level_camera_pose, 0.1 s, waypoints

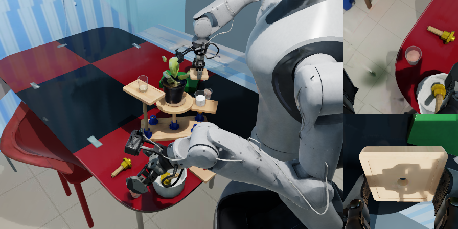R 132 726 1214, -2 100 0, -1 0 100, 87. L -106 660 546, -77 61 17, 21 -2 98, 121. Camera 851, 0 63 78, 100 0 0
R533681554498600500499500600087 L474665387423561517521498598121

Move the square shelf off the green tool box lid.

R548685541499600500512500599070
